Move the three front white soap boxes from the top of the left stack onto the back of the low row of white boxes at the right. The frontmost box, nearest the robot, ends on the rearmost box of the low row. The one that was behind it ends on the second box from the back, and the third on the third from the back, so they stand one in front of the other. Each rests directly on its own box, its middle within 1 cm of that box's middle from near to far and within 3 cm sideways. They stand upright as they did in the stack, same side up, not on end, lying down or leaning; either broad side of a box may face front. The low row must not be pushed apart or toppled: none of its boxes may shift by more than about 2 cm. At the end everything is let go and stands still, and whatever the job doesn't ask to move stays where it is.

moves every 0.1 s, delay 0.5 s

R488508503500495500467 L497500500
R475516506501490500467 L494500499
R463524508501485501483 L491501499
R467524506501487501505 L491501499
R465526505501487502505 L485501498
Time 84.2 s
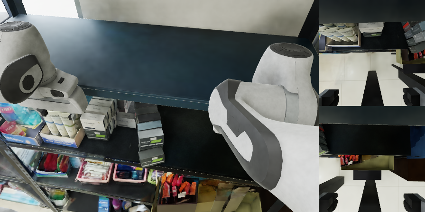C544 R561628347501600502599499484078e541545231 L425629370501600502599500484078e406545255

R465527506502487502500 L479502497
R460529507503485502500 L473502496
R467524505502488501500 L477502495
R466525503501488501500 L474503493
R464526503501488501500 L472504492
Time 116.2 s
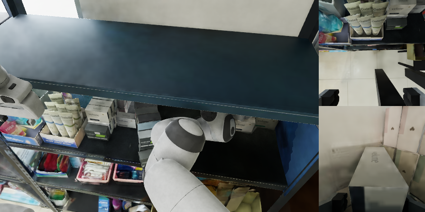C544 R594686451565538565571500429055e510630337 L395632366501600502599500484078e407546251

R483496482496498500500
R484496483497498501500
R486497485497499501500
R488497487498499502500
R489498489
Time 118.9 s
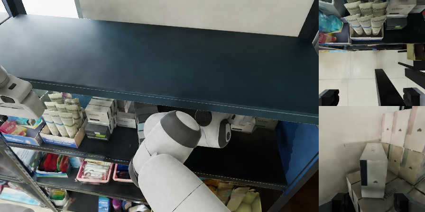C544 R587685443563541566572500431055e504619334 L395632366501600502599500484078e407546251

R524498485500509502500
R526497504501507501500
R516496516502504501500
R506498522502501501500
R494502522502498502500
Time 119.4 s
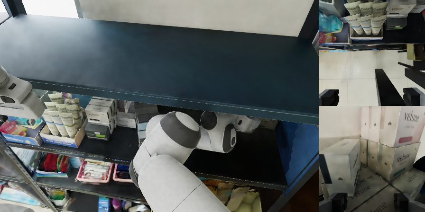C544 R595687436568542560566498425055e504620334 L395632366501600502599500484078e407546251

R486503520502497502500
R484503520502497502500
R484503520501496502500
R487503521501497501500
R490502520500497501500
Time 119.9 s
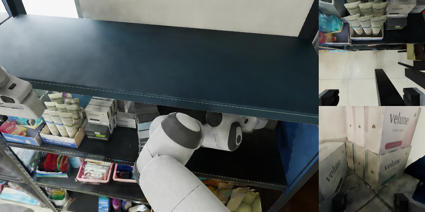C544 R602686436572542556563497422055e506622335 L395632366501600502599500484078e407546251

R494502518
R498501514
R500501512
R501500512
R501500513500500501500e505505502
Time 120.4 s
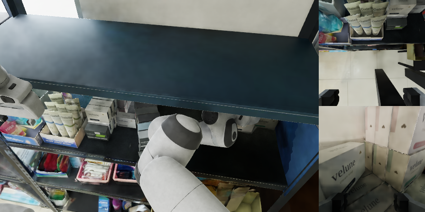C544 R597686442568542560566498425055e506624336 L395632366501600502599500484078e407546251

R500500513e506505503
R501501513
R502500510
R502500508
R502500505
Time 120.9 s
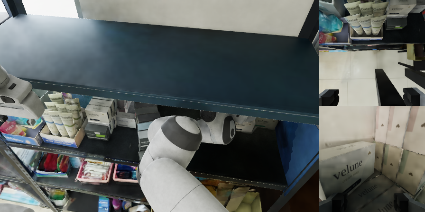C544 R594687446567542562569498427055e507626336 L395632366501600502599500484078e407546251

R502500504
R502500503
R502500503
R502500503
R501500502
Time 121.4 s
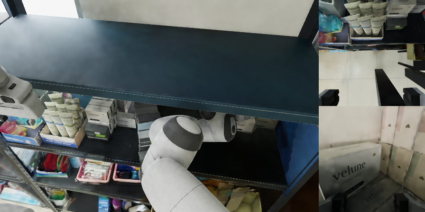C544 R594687449566542562569498428055e508627336 L395632366501600502599500484078e407546251

hold
hold
hold
hold
hold
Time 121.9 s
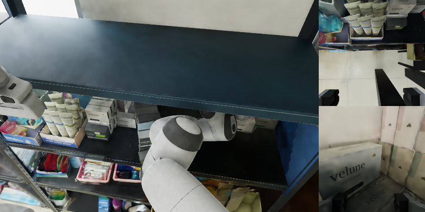C544 R594687450566543562569499427055e508628336 L395632366501600502599500484078e407546251

R497499485500500501494
R494499470500500501494
R492499462500501501495
R483495454499500500500
R473490451499498500500
R471489456
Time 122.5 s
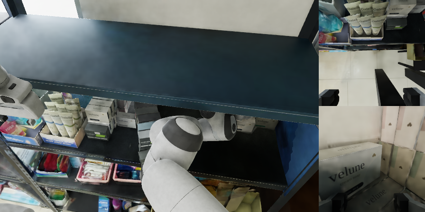C544 R595687450566543561568499427053e508628336 L395632366501600502599500484078e407546251

R468488453497497502500
R467487451495497503500
R471487455495498503500
R469486453494498505500
R467486451493497506500
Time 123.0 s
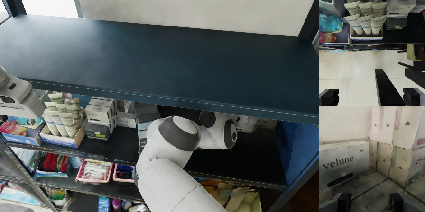C544 R593687440567540563568500427045e504624334 L395632366501600502599500484078e407546251

R469487454493496506500
R468487452492496506500e494435477
R466486450491495507500e496434474
R468487453492495507500
R467487450492495508500
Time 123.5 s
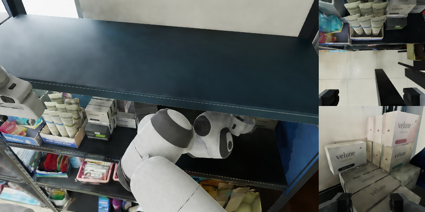C544 R586684430565541563570500428045e499613330 L395632366501600502599500484078e407546251

R466487448492495509500
R468488453492495508500
R460487461493491506500
R452484469493488504500
R446483474494485502500
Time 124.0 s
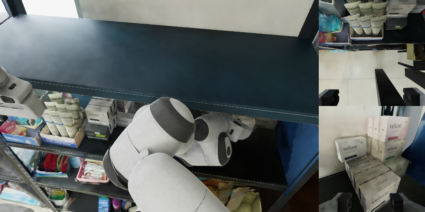C544 R577681416560550562573499431045e496596324 L395632366501600502599500484078e407546251

R455485479495487501500
R456484480495487500500e496469467
R456483480494486499500e496471466
R453482480494485499500
R461487481494488500500
